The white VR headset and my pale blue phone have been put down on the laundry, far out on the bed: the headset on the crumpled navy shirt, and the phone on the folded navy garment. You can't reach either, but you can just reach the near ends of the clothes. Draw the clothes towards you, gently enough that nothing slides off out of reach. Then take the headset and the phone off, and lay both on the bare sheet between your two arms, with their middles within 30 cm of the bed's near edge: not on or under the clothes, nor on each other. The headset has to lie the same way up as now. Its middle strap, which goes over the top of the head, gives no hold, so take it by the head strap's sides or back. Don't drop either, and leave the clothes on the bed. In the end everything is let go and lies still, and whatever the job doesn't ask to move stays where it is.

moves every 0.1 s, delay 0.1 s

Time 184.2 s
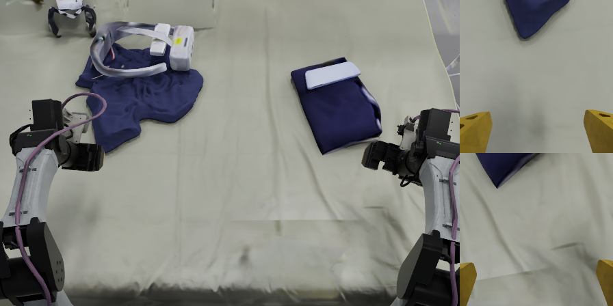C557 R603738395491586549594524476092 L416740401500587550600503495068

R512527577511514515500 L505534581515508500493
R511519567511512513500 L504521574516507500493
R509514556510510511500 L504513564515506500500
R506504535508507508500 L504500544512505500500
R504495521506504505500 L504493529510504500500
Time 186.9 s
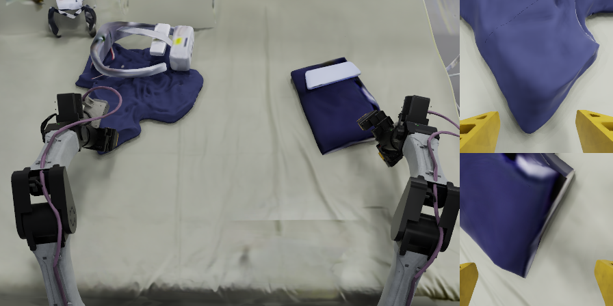C557 R606761430484579559556557440090 L417764434508579561599503484057

R492514520495523515500 L495509510
R492514520496520513500 L496506509
R493513518496517511500 L496505508
R494512516497514509500 L497503506
R495508511498510506500 L497501505
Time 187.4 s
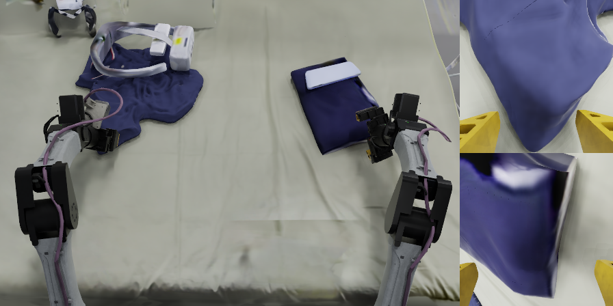C557 R603767438483579559529561426090 L416769437508579561599503483057

R495507508498507503500 L497501504
R495506508499504500500 L497501504
R495506509 L498502503
R495508508 L498503503
R495509507 L498503503
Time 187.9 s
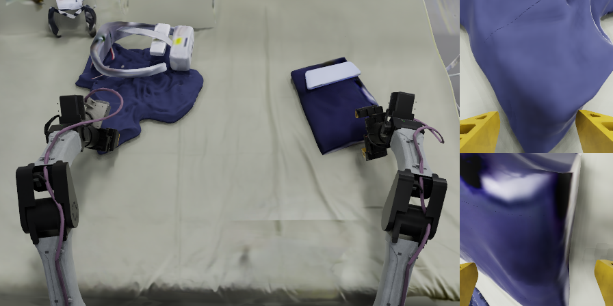C557 R602770441484579559521561424090 L416770438508578562599504483057

R496508507 L498503503
R496506505 L498502503
R496503503 L498501502
R497502502500500498460 L498501502500500500460
R497501502500500498460 L498501502500500500460
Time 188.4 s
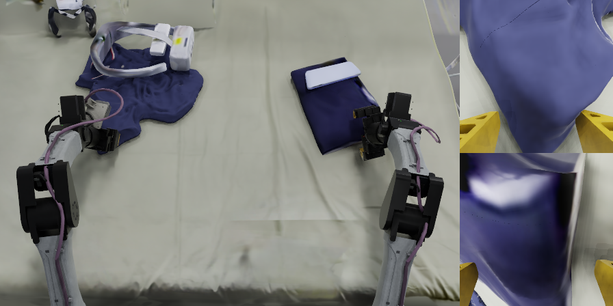C557 R602772442484579559520561423081 L417770439509578562598503483049

R497501502500500498460 L496501502500499501461
R497504499498500498460 L492503501500497501476
R497504499498500498460 L492505500499496501486
R497507498498500499476 L498503499499498500492
R497508497497500499486 L498500499499498500492
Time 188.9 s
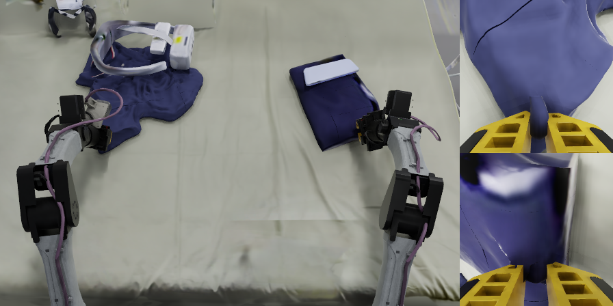C557 R602770444485578561521563425015 L417770440509578562598503481009

R497508497497500500486 L498500499499498500492
R497508497498500500486 L498500499
R497507497 L498500499
R497507497 L498500499
R497507497 L498500499
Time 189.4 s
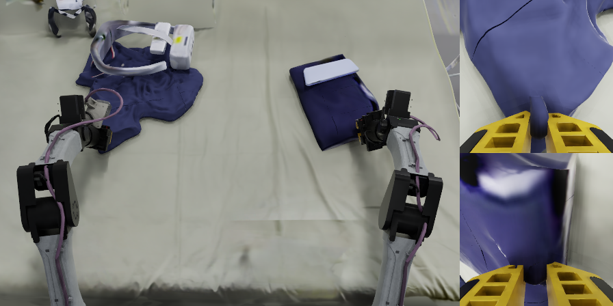C557 R602770444486578560521562425015 L417770440509578562598503481009

R497507497 L498500499
R497507497 L498500499
R497506497 L498500499
R497506497 L498500499
R497506497 L499501498
